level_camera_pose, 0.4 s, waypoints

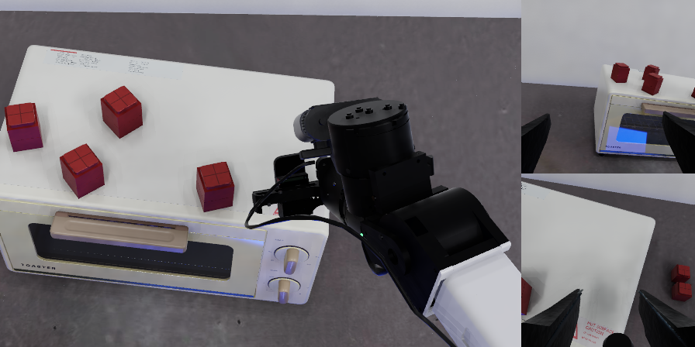R 115 661 457, -19 65 73, 97 0 25, 48. L -284 648 230, 18 4 98, 97 -20 -17, 93. Camera 921, 7 83 56, 100 -9 0
R529665364481565573597500525048 L429662308518504598597480483093

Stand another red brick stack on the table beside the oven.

R506663354479568570596500529048
